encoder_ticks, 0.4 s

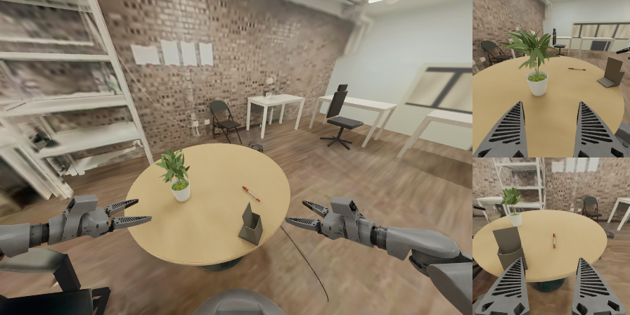R joints -89 -28 29 -133 19 -32 47, 434 -231 146, 68 57 -47, 64 -77 0, 119. L joints 86 41 -41 -100 -26 13 -65, 435 411 147, 67 -57 -47, -65 -76 0, 119. Base. Camera 49 27 657, 84 -1 -54, 0 -100 1
1031,1733,2382,532,2262,1688,2588,119,3024,2515,1581,910,1747,2200,1305,119,0,0,2048

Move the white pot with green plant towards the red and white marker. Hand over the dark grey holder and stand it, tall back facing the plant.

1031,1733,2382,532,2262,1688,2588,119,3024,2515,1581,910,1747,2200,1305,119,14,14,2027
